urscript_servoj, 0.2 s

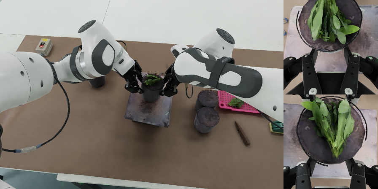R joints 3 3 27 -122 33 137 -79, 489 -31 158, 2 48 -88, 100 -5 0, 56. L joints -25 2 -7 -122 -37 132 88, 493 57 156, -2 -50 -87, -100 5 -1, 56. Camera -10 5 864, 54 6 -84, 9 -100 -1
servoj([0.0578, 0.0531, 0.4759, -2.1225, 0.5793, 2.3913, -1.3720]) # right
rq_move(92) # right
servoj([-0.4320, 0.0337, -0.1305, -2.1221, -0.6502, 2.3079, 1.5385]) # left
rq_move(94) # left

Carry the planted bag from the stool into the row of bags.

servoj([0.0924, 0.0595, 0.5058, -2.0044, 0.5232, 2.3354, -1.2286]) # right
servoj([-0.4216, -0.0259, -0.1233, -2.0695, -0.6008, 2.1993, 1.4684]) # left
rq_move(93) # left
